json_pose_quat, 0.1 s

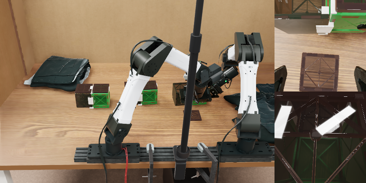R 380 -158 43, -5 75 -66, 100 9 2, 78. L 268 -94 74, 52 0 -86, 7 -100 4, 86. Camera -862 171 862, 84 -1 -54, -1 -100 0
{"right": {"position": [0.380, -0.158, 0.043], "rotation": [0.300, -0.612, -0.673, -0.286], "gripper": 0.078}, "left": {"position": [0.268, -0.094, 0.074], "rotation": [0.011, 0.963, 0.038, 0.268], "gripper": 0.086}}

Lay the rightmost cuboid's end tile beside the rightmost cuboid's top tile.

{"right": {"gripper": 0.068}, "left": {"position": [0.310, -0.067, 0.114], "rotation": [0.018, 0.970, 0.043, 0.239]}}
